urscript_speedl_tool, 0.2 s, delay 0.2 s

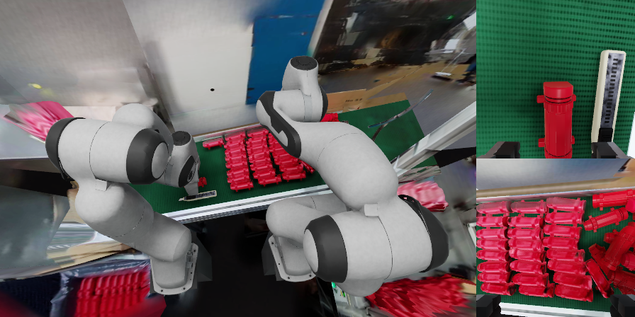R 156 792 541, -2 100 -1, 99 2 12, 78. L -202 1028 450, -1 100 -5, 18 -5 -98, 50. Camera 1101, -1 89 46, 100 2 0

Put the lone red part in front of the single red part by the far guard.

speedl(in_tool([0.000, 0.000, 0.000, 0.00, 0.00, 0.00]), a=5) # right
rq_move(0) # right
speedl(in_tool([0.002, 0.002, 0.035, 0.07, 0.03, 0.01]), a=5) # left
rq_move(90) # left
